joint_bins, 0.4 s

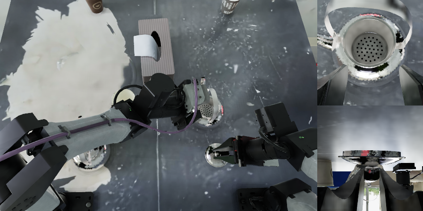R joints 16 60 25 -47 -28 111, 131 -159 67, 0 49 -87, -100 4 2, 17. L joints -49 106 54 24 26 13, 261 -96 93, 19 -89 -42, -98 -21 0, 60. Camera 45 19 728, 34 -1 -94, -2 -100 0

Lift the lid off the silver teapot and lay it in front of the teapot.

132 133 121 141 130 133 0 128 125 126 125 127 128 176
